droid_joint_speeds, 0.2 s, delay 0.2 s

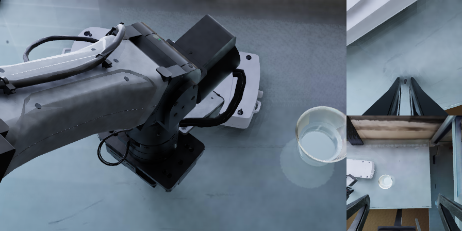R joints -13 78 99 -83 -6 -11, 283 -275 308, 48 0 -88, 0 -100 0, 98. L joints -40 107 67 -49 0 -5, 249 24 15, 0 1 -100, -57 -82 -1, 16. Camera 1 -1 719, 41 0 -91, 7 -100 3

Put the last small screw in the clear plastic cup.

[0.00, 0.00, 0.00, 0.00, 0.00, 0.00, 0.00, 0.00, 0.00, -0.01, -0.06, -0.05, -0.01, 0.84]
